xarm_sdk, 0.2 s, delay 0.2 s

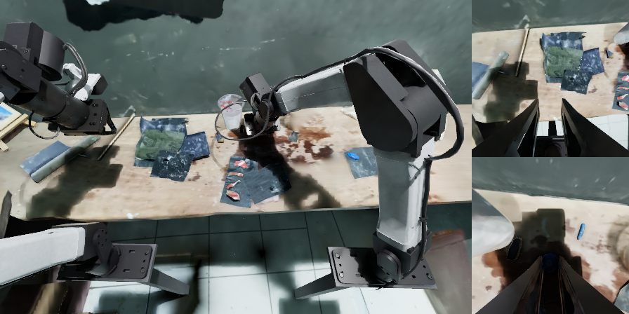R 413 -54 14, 48 9 -87, 20 -98 0, 25. L 251 319 191, 40 -1 -91, -1 -100 1, 34. Camera -90 -9 559, 58 4 -81, 2 -100 -3
right.set_servo_cartesian([412.8, -54.0, 14.2, 179.9, -29.3, 11.4])
right.set_gripper_position(219)
left.set_servo_cartesian([251.3, 319.2, 191.1, 179.5, -23.8, -0.1])
left.set_gripper_position(296)

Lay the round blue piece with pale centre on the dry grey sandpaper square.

right.set_servo_cartesian([395.1, -79.4, 48.8, 179.8, -28.5, 10.0])
right.set_gripper_position(168)
left.set_servo_cartesian([251.4, 319.3, 191.2, 179.5, -23.8, -0.2])
left.set_gripper_position(301)
